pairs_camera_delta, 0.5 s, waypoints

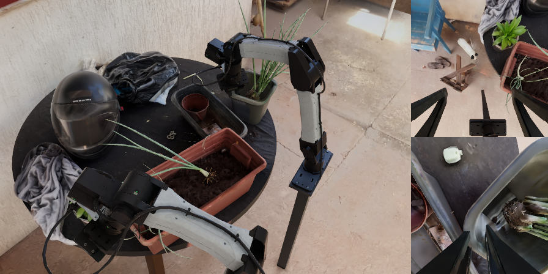R 99 -162 1461, 5 49 87, 96 -26 9, 22. L -222 207 873, -40 42 81, 53 -62 58, 98. Camera 1090, 0 -68 -73

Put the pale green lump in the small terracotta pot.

R: position x=-7 y=+3 z=+4 rotation rx=-0.6 ry=+0.4 rz=-1.1 grip=+12 | L: position x=+0 y=+0 z=+0 rotation rx=+0.0 ry=+0.0 rz=+0.0
